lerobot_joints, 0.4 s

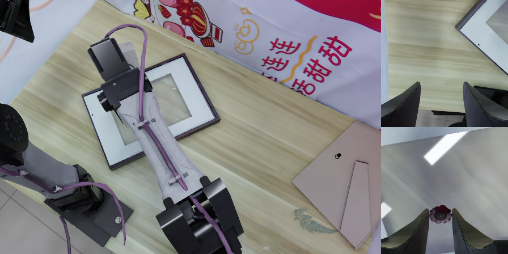R joints 64 141 130 -51 6 12, 255 267 57, 29 36 -89, 77 -64 0, 23. L joints 52 97 116 -93 14 40, 204 459 270, 36 5 -93, 18 -98 1, 42. Camera 103 2 699, 26 17 -95, 55 -83 0
{"right_j1.pos": 63.9, "right_j2.pos": 141.4, "right_j3.pos": 129.8, "right_j4.pos": -51.4, "right_j5.pos": 6.1, "right_j6.pos": 12.1, "right_grip.pos": 26, "left_j1.pos": 51.9, "left_j2.pos": 97.2, "left_j3.pos": 115.9, "left_j4.pos": -93.0, "left_j5.pos": 14.5, "left_j6.pos": 39.9, "left_grip.pos": 48}

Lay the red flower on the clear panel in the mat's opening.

{"right_j1.pos": 64.0, "right_j2.pos": 145.3, "right_j3.pos": 136.1, "right_j4.pos": -50.0, "right_j5.pos": 7.3, "right_j6.pos": 11.7, "right_grip.pos": 0, "left_j1.pos": 51.9, "left_j2.pos": 97.2, "left_j3.pos": 115.9, "left_j4.pos": -93.0, "left_j5.pos": 14.5, "left_j6.pos": 39.9, "left_grip.pos": 49}
